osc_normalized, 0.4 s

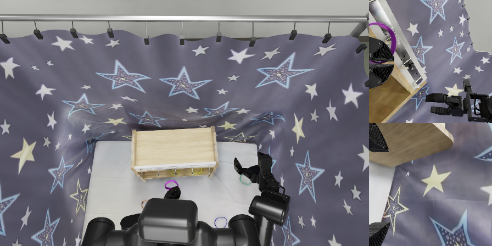R 362 -339 336, 77 21 -61, 24 -97 -3, 105. L 211 -9 294, 68 -59 44, -24 -75 -62, 4. Camera 65 -43 1498, 37 -1 -93, -2 -100 0

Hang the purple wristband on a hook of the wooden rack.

[0.000, 0.000, 0.000, 0.000, 0.000, 0.000, -1.00, 0.030, -0.060, 0.025, 0.039, 0.026, -0.057, 1.00]
